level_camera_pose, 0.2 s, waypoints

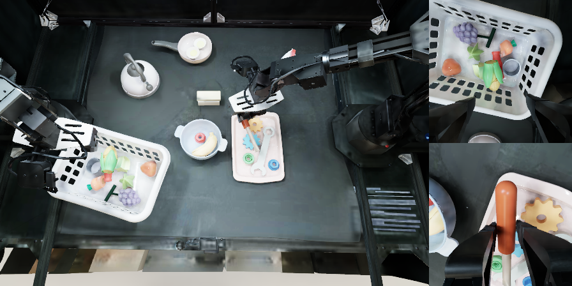R 87 721 345, -24 97 0, 90 23 36, 18. L -311 597 210, 0 100 0, -100 0 4, 62. Camera 784, 0 94 35, 100 0 0
R522680336476597500590523536018 L422649302500600500400500504062

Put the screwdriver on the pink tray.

R520680333472596500594528519000 L422649303500600500400500505063
